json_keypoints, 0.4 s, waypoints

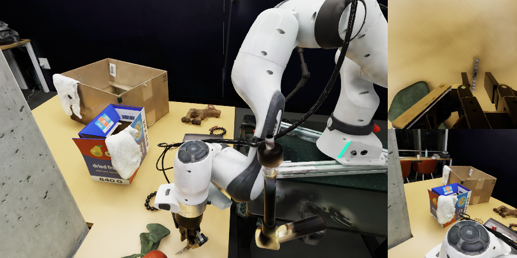R 495 420 35, 5 5 -100, -77 64 0, 26. Camera 404 752 683, 17 -80 -57, -98 -21 0
{"arm": {"points": [489.6, 414.1, 154.9, 512.9, 405.6, 35.3, 477.4, 435.2, 35.2]}}

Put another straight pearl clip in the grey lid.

{"arm": {"points": [492.3, 416.7, 134.0, 514.3, 408.5, 14.1, 479.6, 438.1, 14.4]}}
